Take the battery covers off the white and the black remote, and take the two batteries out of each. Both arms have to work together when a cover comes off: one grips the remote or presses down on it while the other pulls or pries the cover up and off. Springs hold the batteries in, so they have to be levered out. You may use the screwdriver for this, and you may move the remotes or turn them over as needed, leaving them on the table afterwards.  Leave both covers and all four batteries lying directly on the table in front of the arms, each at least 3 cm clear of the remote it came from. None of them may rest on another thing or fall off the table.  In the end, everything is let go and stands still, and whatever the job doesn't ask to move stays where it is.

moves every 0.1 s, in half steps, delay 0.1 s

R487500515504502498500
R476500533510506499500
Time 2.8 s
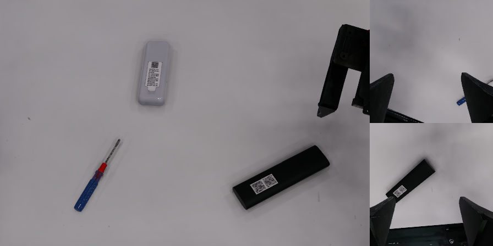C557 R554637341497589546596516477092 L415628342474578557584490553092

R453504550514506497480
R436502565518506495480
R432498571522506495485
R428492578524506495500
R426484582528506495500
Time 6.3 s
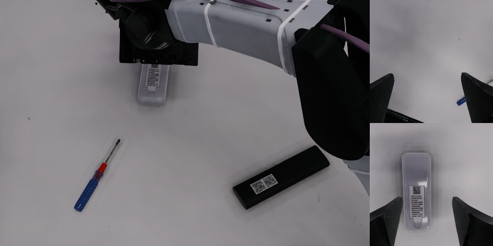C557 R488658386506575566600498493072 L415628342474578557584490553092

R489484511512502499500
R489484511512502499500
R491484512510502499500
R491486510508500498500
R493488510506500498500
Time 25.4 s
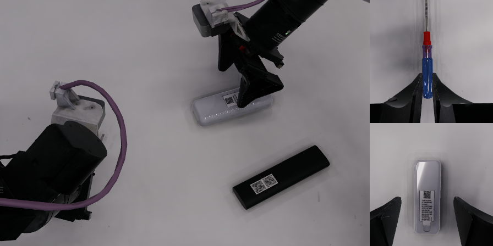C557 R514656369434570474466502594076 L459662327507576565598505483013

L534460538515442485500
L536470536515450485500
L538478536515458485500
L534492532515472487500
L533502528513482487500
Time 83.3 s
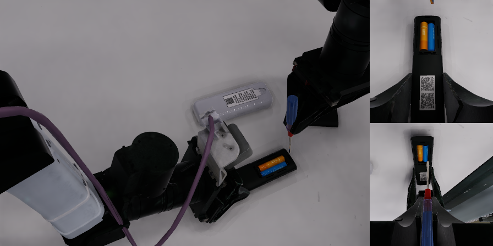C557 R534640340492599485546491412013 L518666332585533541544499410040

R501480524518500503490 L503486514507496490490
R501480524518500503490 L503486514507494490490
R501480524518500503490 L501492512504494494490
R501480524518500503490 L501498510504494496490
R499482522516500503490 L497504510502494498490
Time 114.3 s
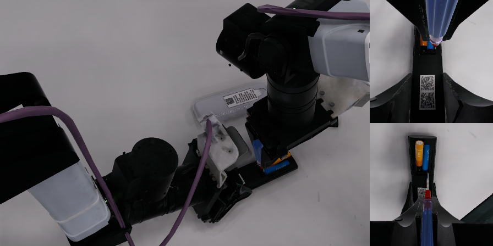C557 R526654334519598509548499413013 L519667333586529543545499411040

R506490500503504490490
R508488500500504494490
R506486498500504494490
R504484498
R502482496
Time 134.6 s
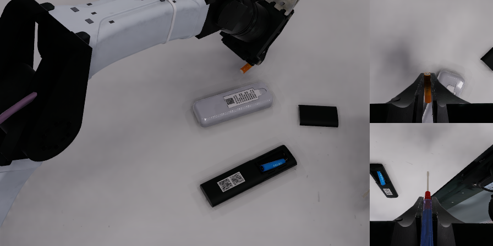C557 R564642324490599493548499412013 L528655387549577542566499425009

L460542534487494517500
L466548528491496514500
L475552517493498510500
L481550509498498506500
L484540505498500506500
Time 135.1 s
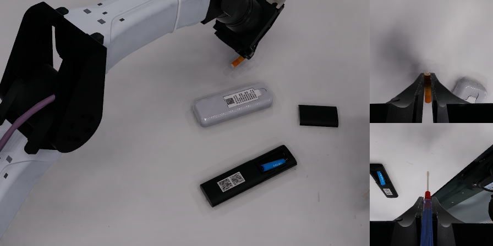C557 R564642324490599493548499412013 L525662392543581539569499427009

L484536503
L484534503
L484536501
L484530501
L486520505
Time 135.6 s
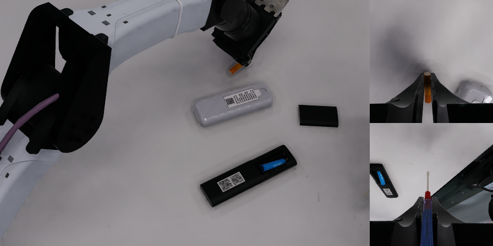C557 R564642324490599493548499412013 L524666391542582538569499427010

L488514507500500502525
L488514507500500502525
L488512505500500504521
L490512503
L492510500
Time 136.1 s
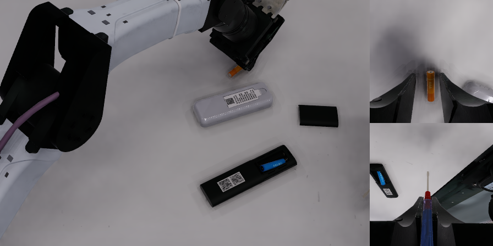C557 R564642324490599493548499412013 L523666393542582539569499427033

L496510498
L498508498
L498500496
L496494494496498502500
L494480494
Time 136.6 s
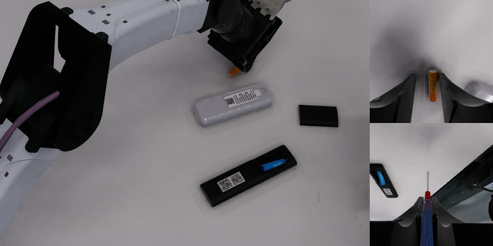C557 R564642324490599493548499412013 L523667392541582539568500427033

L494468492
L498452494498500502522
L502436496500500498522
L512428495506502494516
L517432485509504490500
L518440465509508490500
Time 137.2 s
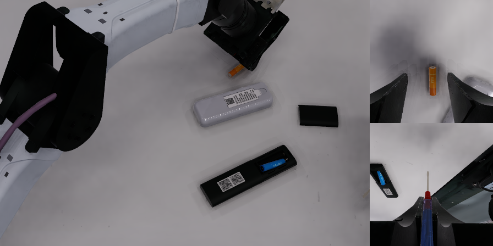C557 R564642324490599493548499412013 L522664392541583538568500427055

L523436447511512487500
L529420443515514483500
L541406442519516479500
L547408438519518477500
L547418436517518477500
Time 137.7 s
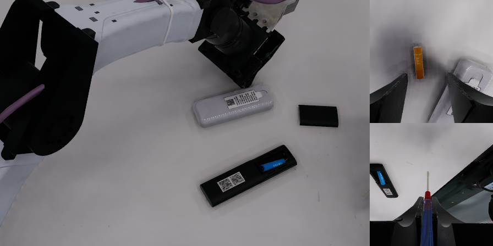C557 R564642324490599493548499412013 L521664382543583537565500424055

L544426426515520477500
L544428416515520475500
L545430406515522475500
L545434400515524475500
L544436424513520477500
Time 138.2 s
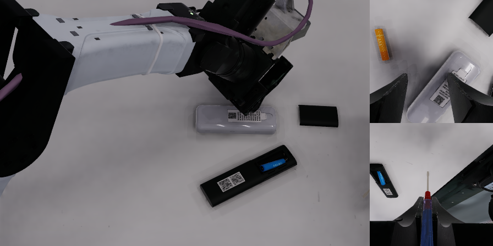C557 R564642324490599494548499412013 L523662366551579536557500418055

L542434430513518477500
L540432430513518475500
L534436430513516477500
L532436430511516479500
L538436434511516479500
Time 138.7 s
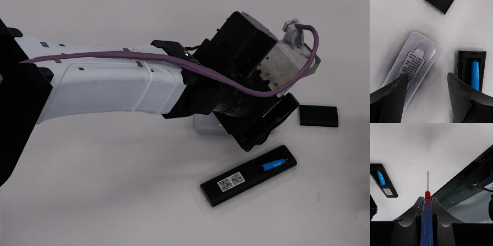C557 R564642324490599494548499412013 L525661352558575533549501413055

L533440440509514480500
L527446447509512482500
L524448463507508484500
L522452469505508486494
L517454473505506486494
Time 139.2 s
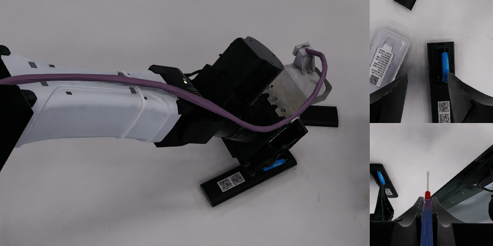C557 R564642324490599494548499412013 L527660344562572531543501410054

L515458473505506488487
L516460471505506488487
L517456475505506488488
L517460481503504488495
L513462487503504490500
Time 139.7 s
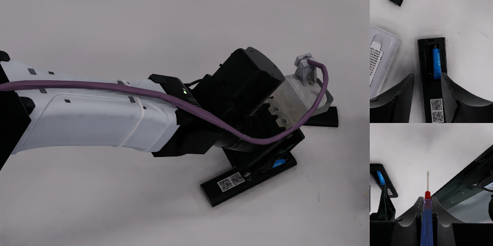C557 R564642324490599494548499412013 L527661340562573529541501409036

L515462489503502490500
L515464489503502490500
L515464489503502490500
L515464489503502490500
L515464489503502490500
L515464491503502490500
L513464491502502492500
L510470495502502492500
L506480498
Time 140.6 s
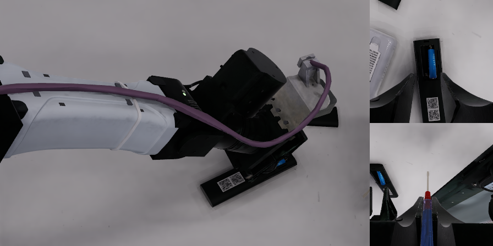C557 R564642324490599494548499412013 L528657339565570529540501408036

L504494500
L500504500
L500506500
L500506500
L500506500
L500506500
L500506500
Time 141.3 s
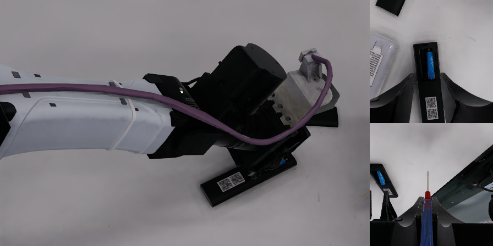C557 R564642324490599494548499412013 L529656339566569529540501408036

L500506500
L500506500
L500506500
L500506500
L500506500
L500506500
L500504500
L500504500
L500504500
L500504500
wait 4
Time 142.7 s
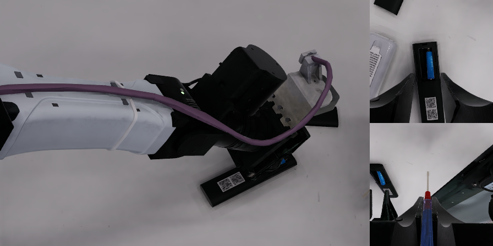C557 R564642324490599494548499412013 L529657339566570529540501408036

L500500502500496500500
L500502504498494500500
L500506504498490502494
L500510502498486502494
L502510502500486504488
L504510500500486502492
L502512500500490504494
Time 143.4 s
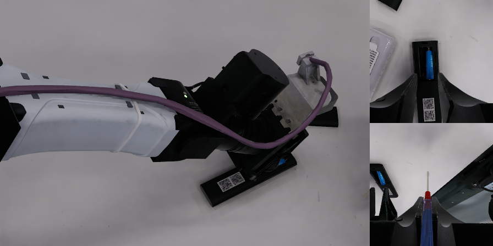C557 R564642324490599494548499412013 L529659338563571530544499410024

L502514502500492504500
L500516504500494504500
L500516502
L502512502500498504500
L502510502
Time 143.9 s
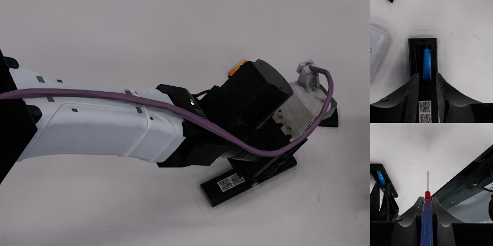C557 R564642324490599494548499412013 L529663338561573531547498412024

L502508502
L500508502502498502500
L502504502
L502504502
L502504502
hold
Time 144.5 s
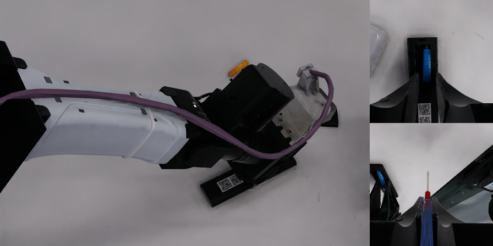C557 R564642324490599494548499412013 L529664337560574530547498412024

L502500502502500502494
L502500502502500502494
L500500502502500502488
L498500504502498502489
L498500504502498502491
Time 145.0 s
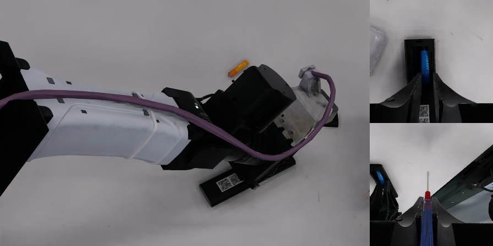C557 R564642324490599494548499412013 L529664337560574531547499412011

L496502502500500502493
L496504500500500502494
L496504500500500502495
L496504500500500502495
L496500500500500502504
L496498500
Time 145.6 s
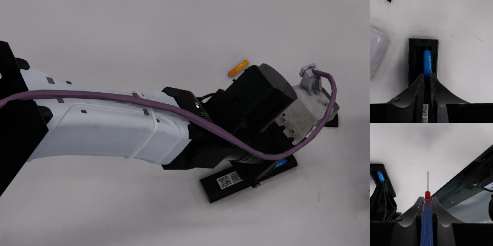C557 R564642324490599494548499412013 L529664338560574531547499412009

L498488502502500498500
L500478502502500496500
L502462502504500492500
L504448502507500490500
L506440502507500488500
L506434502507500486500
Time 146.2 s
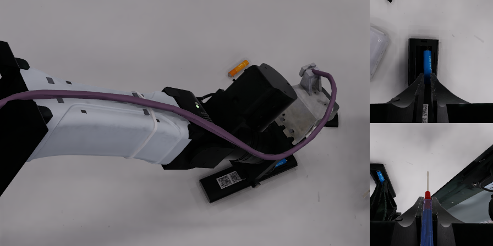C557 R564642324490599494548499412013 L529664338559574532548500412009

L506436502507502486500
L508440502507502486500
L506448500505502488500
L506454500505502490500
L506456500505502490500
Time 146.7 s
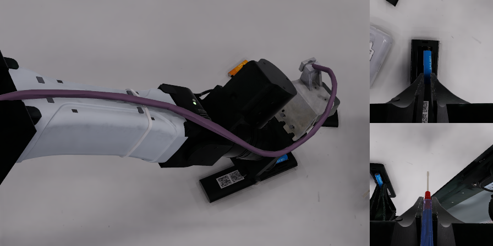C557 R564642324490599494548499412013 L529661338560573533548500412009

L506454500505502490500
L508458500505502490500
L506470500502502492500
L504488500
L502504500
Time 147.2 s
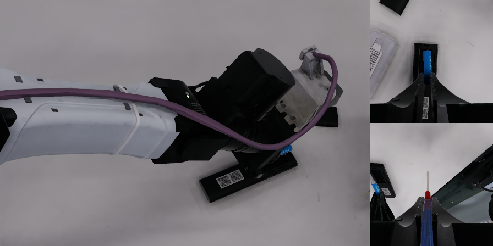C557 R564642324490599494548499412013 L530655338564569535548500412009

L502508498
L502508498
L502508498
L502508498
L502508498
L500508500
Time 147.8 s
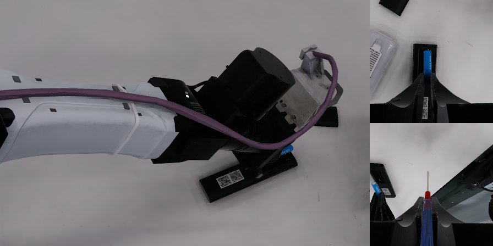C557 R564642324490599494548499412013 L530655338564569534547499412009

L500508500
L500506500
L500506500
L500506500
L500506502
L500506500
L500506500
L500504500
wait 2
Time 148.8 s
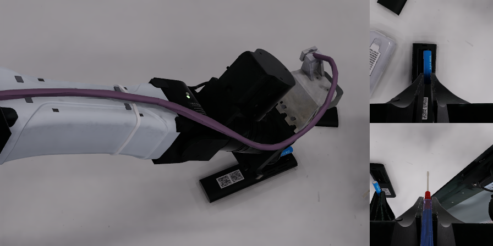C557 R564642324490599494548499412013 L530655338564569534547499412010

hold
L500496500
L498494500
L506480500502498496500
L514468503506496492500
L533458490513494479500
L551448483518492465500
L564454457522492455500
L563464441521492453500
L548464457518490459500
L544472462514490461500
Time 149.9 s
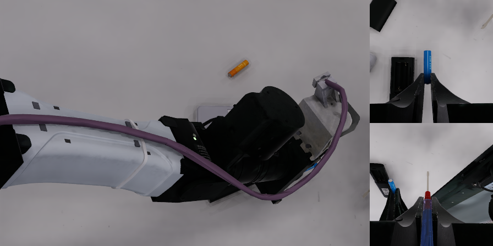C557 R564642324490599494548499412013 L540655328575554538545501410010

L538490466512490465500
L521526473507492476500
L509556478503494488500
R498500506504494502490 L501562488500494494500
R497500512510486503490 L494550498500494496500
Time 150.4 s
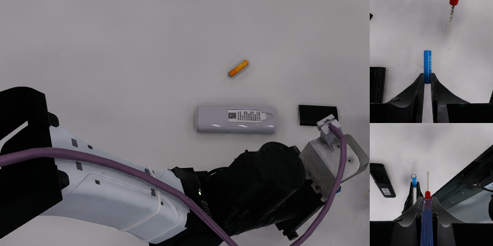C557 R564642324490599494548499412013 L545661321580544539544500410010

R495500520520474503490 L494534504498492496500
R493500528528462503490 L494522506498492496500
R488498531534454504490 L494516504498494498500
R484498533538448504490 L490516503498494498500
R484498531540446504490 L490514503498494500500
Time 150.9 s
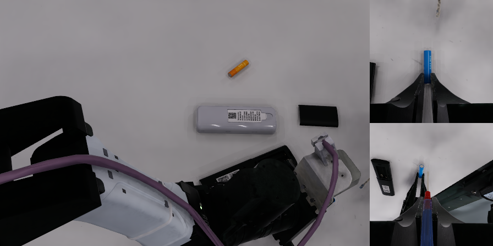C557 R563642328488599504561510422013 L545666321580544540545500410010

R484500531540444504490 L490512503498494500500
R482504529540444504490 L490508503498494500525
R482504529540444504490 L490506503498494500525
R480504531540444504490 L488504503498494502521
R480504533540444504490 L486502501496494504500
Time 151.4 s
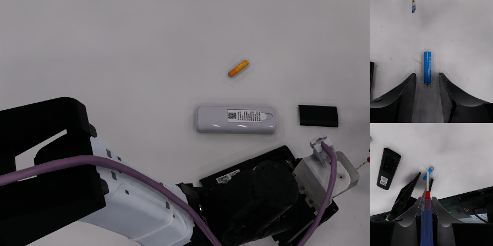C557 R561642332482597519580525445013 L545666321580544540545500411033

R480502535542444504490 L488484501498494502500
R478504535542444504490 L492466502
R478502535544444504490 L490456501
R478500535546442504490 L488446501498496504500
R476500537546442504490 L494438502498496498500
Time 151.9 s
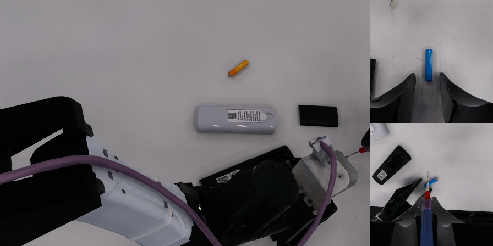C557 R559643336472591530590535475013 L543666321579546541545501411033

R476498537546442506490 L500434504498496496500
R478498539546442506490 L504442502
R478498539548444507490 L504450500498498496500
R478500537548444507490 L506442502500504494538
R480500537548446507490 L504432504501512490538
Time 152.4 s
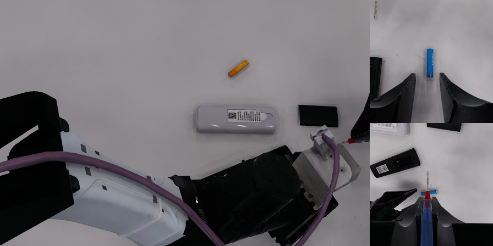C557 R556644340459583537591540511013 L542662321578547541545501411044

R480498539548446507490 L489424521503524484528
R480496539548446507490 L472424539505534480500
R480498537546448506490 L447440557505536482500
R482502533542450506490 L435458559505538484500
R485500527538458506490 L446466541505538484500
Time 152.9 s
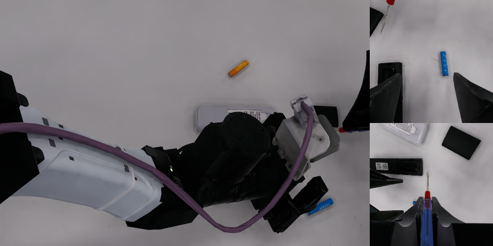C557 R554644345446574540582538542013 L536656330585542531535497406071

R485500525536458506490 L448466531507540484500
R483500525536460506490 L448464531507540482500
R483500523534462506490 L450464531507538484500
R483500523534462506490 L446464537507536484500
R485498521534460508490 L444468535507536484500
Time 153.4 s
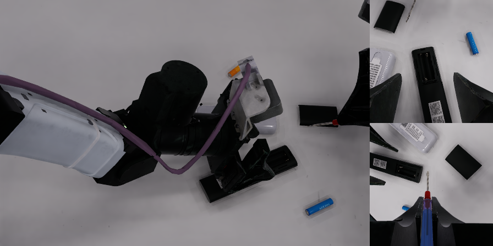C557 R552645349436567538571532563013 L524656342591537517520495402071

R485498521534462508490 L446472531505536486500
R485496521534462508490 L446476537505534486500
R483492523536462508490 L448482541505532488500
R483490523536462508490 L450488543503530488500
R483488527540458508490 L454500546500524492500
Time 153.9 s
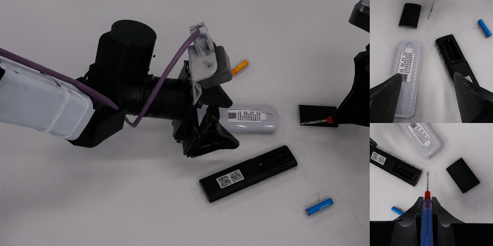C557 R551647350428562532557525578013 L513653353596529507507499400071

R482484531542458508490 L458510540498520494500
R484480529538462510490 L471510526498516496500
R482478529540460510490 L483512513496512500500
R483480525539456512490 L490514505494506502500
R481482525541452512490 L496508502494506502500
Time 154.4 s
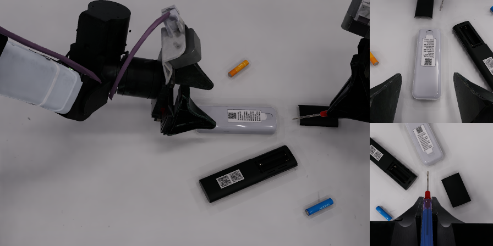C557 R549648354421556526539513591013 L508655360596527502502500400071

R479482523541450512490 L496504500494504500500
R479482521543448512490 L496500500494504500500
R479480519543448514490 L496496500
R479480517539454514490 L496496500
R481482513533460514490 L496496502
